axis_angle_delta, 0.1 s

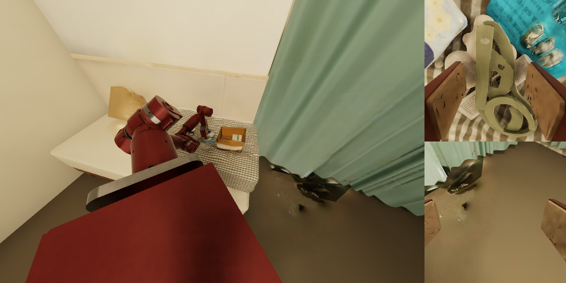R 603 -392 155, 80 3 -60, 3 -100 0, 74. L 344 758 51, 14 -1 -99, -49 -87 -6, 43. Base. Head 63 45. Camera 39 67 794, 32 60 -73, 89 -45 2

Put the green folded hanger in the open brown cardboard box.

left position: 0.0 0.0 -0.4; rotation: -0.96 0.27 0.07 0.1; gripper: 4.2
